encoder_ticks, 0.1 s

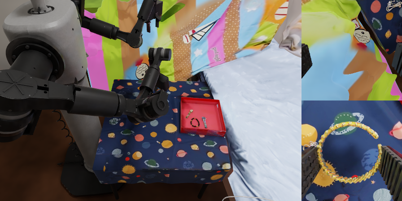R joints -33 104 25 -65 39 92 27, 466 74 109, 19 11 -98, 63 -78 4, 55. L joints 16 108 63 85 -121 142 87, 457 395 359, 0 2 -100, -69 -72 -2, 80. Camera 323 -766 866, 7 71 -70, 99 -10 0
1676,3236,2329,1310,2488,3094,2357,55,2226,3280,2761,3020,676,3659,3033,80

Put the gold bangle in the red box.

1692,3222,2384,1397,2481,3046,2240,14,2226,3280,2761,3020,676,3659,3033,80
